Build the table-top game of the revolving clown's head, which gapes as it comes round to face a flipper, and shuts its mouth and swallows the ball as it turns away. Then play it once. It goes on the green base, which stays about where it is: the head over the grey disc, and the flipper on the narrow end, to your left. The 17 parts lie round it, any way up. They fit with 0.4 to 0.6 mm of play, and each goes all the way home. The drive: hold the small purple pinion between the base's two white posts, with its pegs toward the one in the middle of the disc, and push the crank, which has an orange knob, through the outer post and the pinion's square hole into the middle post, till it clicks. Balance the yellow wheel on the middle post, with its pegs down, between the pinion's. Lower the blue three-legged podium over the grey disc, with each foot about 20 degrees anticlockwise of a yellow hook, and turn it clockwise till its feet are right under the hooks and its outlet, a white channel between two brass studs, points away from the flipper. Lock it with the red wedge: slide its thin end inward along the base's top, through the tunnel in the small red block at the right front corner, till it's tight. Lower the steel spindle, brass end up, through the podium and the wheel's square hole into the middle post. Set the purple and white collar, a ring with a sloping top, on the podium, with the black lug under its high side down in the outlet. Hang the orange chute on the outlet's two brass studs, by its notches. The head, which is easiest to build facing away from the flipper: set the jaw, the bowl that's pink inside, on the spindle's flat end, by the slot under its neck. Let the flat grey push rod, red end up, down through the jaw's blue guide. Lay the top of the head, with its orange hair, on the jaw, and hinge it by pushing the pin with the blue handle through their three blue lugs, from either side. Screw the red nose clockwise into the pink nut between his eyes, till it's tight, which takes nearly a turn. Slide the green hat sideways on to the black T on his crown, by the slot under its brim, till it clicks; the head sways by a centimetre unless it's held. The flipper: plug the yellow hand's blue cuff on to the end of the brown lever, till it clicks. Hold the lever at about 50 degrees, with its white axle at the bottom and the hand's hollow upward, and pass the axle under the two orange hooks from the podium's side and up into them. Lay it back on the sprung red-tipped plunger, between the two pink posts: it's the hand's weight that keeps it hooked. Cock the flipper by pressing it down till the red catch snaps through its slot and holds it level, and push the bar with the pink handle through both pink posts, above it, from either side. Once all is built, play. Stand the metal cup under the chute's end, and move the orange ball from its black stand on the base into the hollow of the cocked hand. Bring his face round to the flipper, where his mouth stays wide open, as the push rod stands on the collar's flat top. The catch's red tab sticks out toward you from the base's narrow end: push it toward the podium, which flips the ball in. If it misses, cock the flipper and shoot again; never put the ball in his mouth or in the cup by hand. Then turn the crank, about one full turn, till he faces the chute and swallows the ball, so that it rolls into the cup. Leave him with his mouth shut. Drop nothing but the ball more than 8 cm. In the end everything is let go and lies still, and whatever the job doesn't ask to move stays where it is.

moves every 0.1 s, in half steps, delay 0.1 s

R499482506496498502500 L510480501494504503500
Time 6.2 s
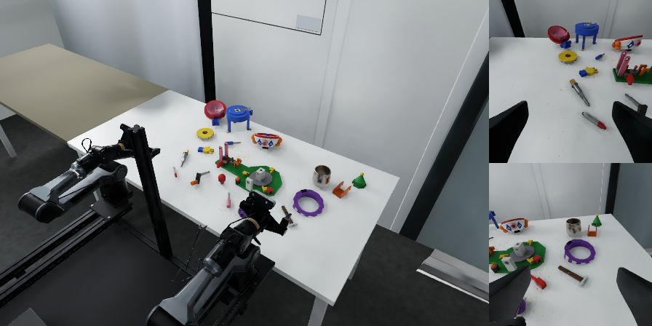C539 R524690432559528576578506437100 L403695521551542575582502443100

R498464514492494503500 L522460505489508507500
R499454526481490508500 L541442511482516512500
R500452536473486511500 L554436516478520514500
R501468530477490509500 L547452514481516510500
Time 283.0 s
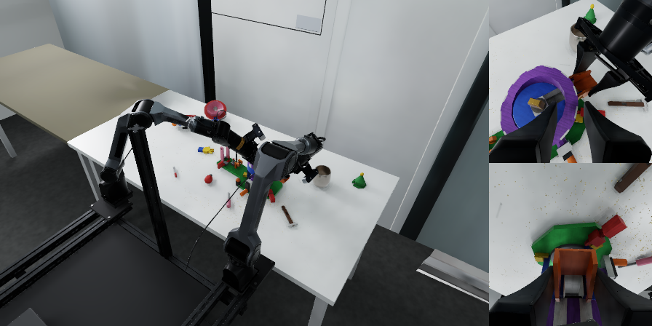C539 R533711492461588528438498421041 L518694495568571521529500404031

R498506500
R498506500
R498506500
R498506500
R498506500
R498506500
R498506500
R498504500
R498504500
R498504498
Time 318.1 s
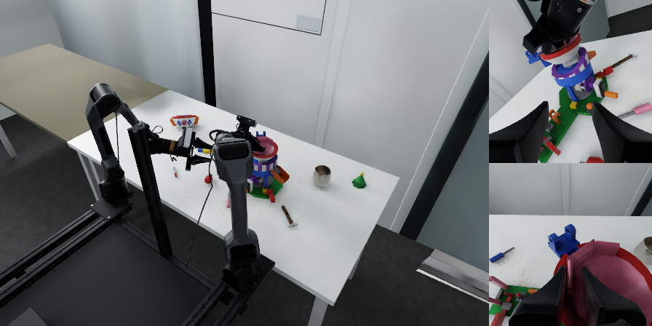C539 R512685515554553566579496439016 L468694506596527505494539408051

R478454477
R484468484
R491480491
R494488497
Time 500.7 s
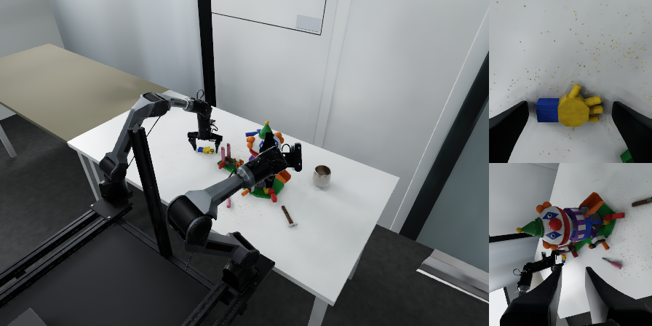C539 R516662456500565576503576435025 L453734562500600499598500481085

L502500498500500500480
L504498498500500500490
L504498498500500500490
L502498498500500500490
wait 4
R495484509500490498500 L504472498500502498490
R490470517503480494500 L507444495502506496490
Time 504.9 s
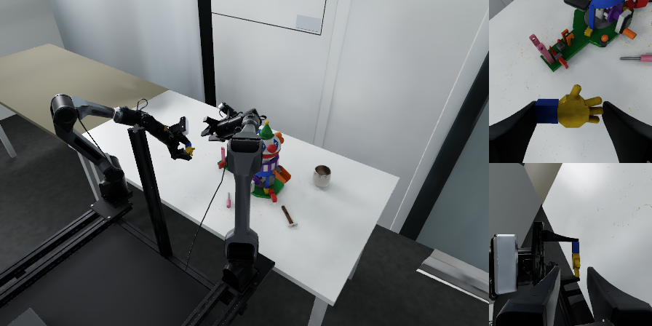C539 R459682515425558532565572522029 L444698514558578524515518403075

R463528506502486502500
R471518505502490502500
R475510505504492502500
R479506506504496502500
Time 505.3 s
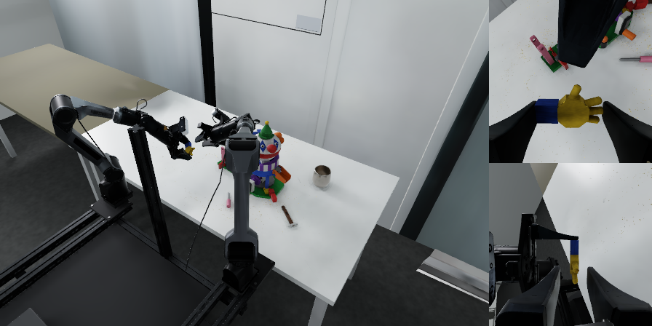C539 R453687515423558526563573525029 L444697514559577524515518403075

R481504506
R483504508504498500500
R483506506
R483508504
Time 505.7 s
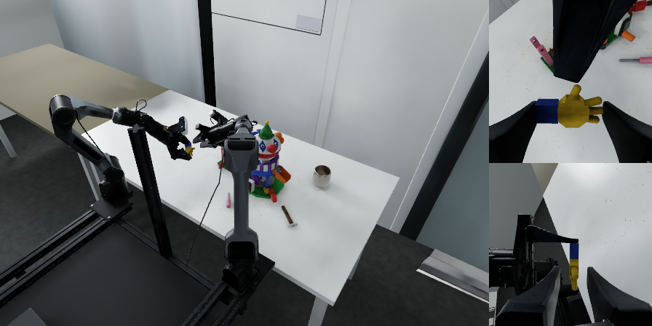C539 R451689516423558526563573525029 L444697514559577524515518403075

R483506506502496500500
R487500505
R492496503
R496494502
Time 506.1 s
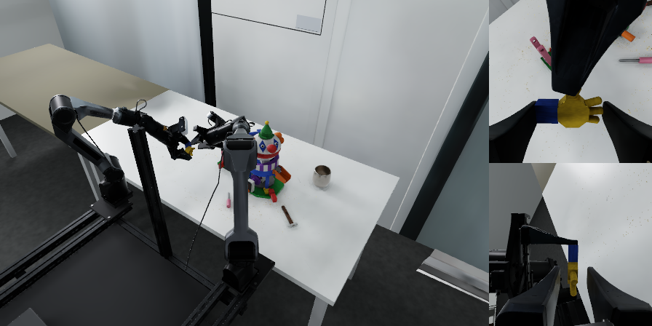C539 R449691516423558525563573526029 L444697514559577524515518403075

R498492500
R498494500
R498494502
R498494500
R498496500
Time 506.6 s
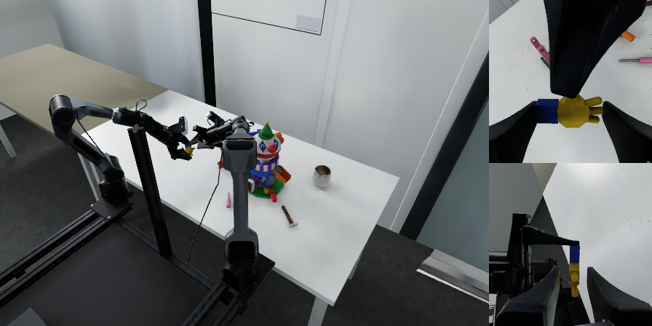C539 R449690517422558526563573526029 L444697514559577524515518403075

hold
hold
hold
R486508502
R477518507500498504500
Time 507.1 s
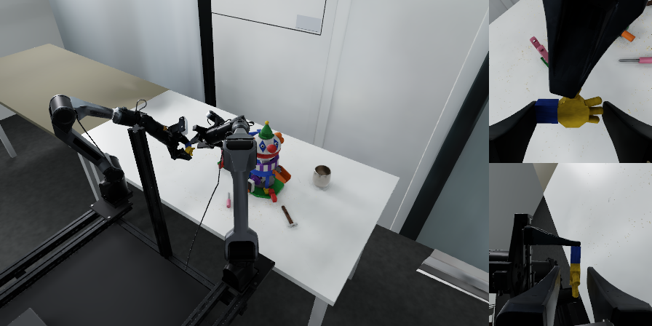C539 R449690517422557525563573527029 L444697514559577524515518403075

R475522511
R476520513
R480516514
R484512512
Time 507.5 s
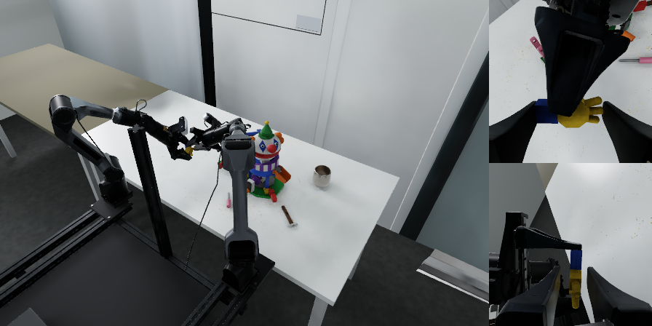C539 R444693517421556523561575527029 L444697514559577524515518403075

R489510511
R489510511
R489510511
R493508509
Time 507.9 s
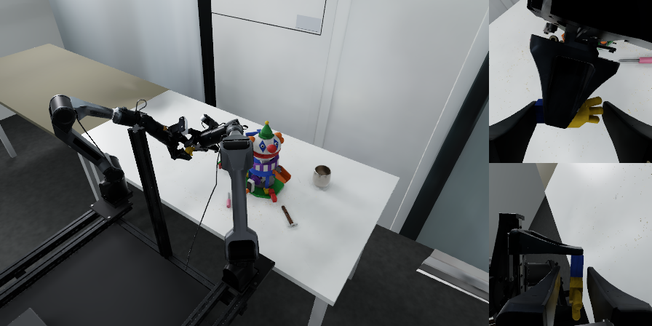C539 R442695518421556524561574527029 L444697514559577524515518403075

R497504508
R501502506
R501502506
R503502506
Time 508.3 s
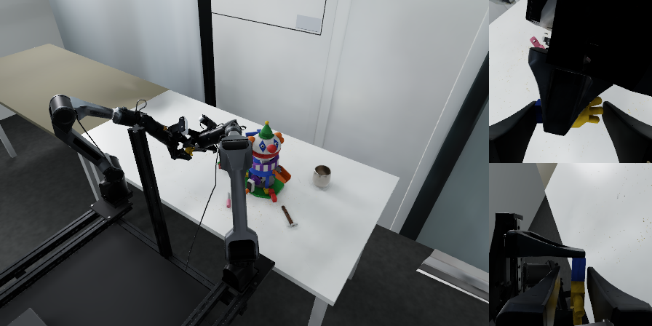C539 R441695518421556523561574528029 L444697514559577524515518403075

R503502506
R502502504
hold
hold
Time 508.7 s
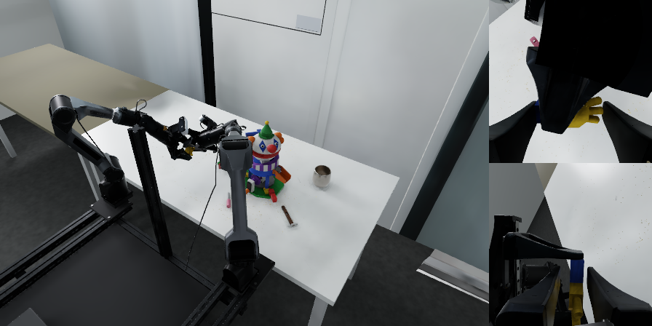C539 R441696519421556525561574527029 L444697514559577524515518403075

hold
hold
R500500500498500500476
R500500500498500500476
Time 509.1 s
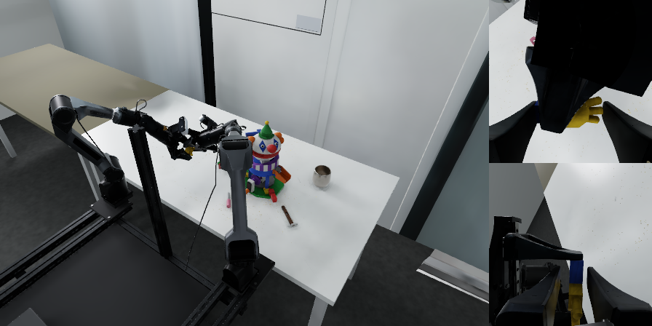C539 R441696519421556525562574527016 L444697514559577524515518403075

R500500500498500500490
R500498500498500500493
R500498500500500500493
R500498500500500500493 L500502500500500502514
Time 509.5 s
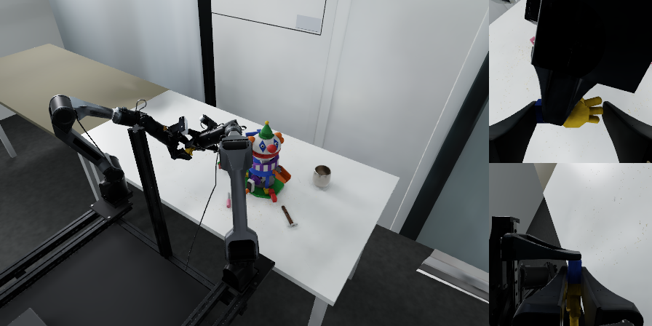C539 R441696519421557525562574527013 L444697514560577524515518403075

L500502500500500502512
L500500500500500502507
hold
hold
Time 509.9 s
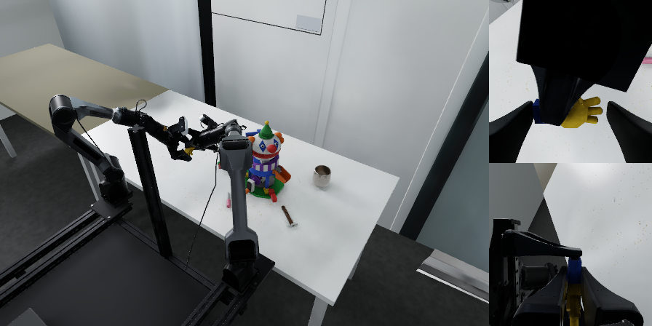C539 R441696519421556525562574527013 L444697514559577524515518403086

hold
L490486497
L479470491
L471460491
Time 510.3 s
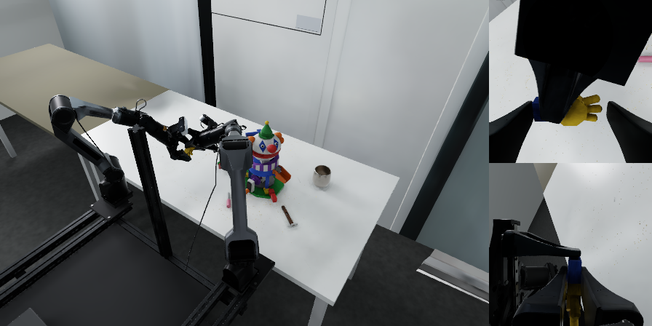C539 R441696519421556525562574527013 L443696513559578523514518403086

L467458490
L478472495
L488484499
L496492504
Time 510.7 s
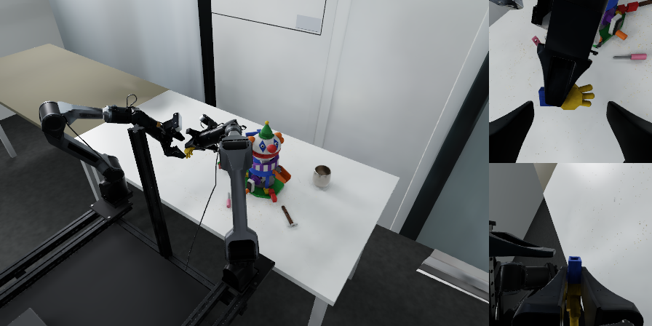C539 R441696519421556525562574527013 L439691511558578523514518403086

L498492504
L500492504
L500492504
L500494502
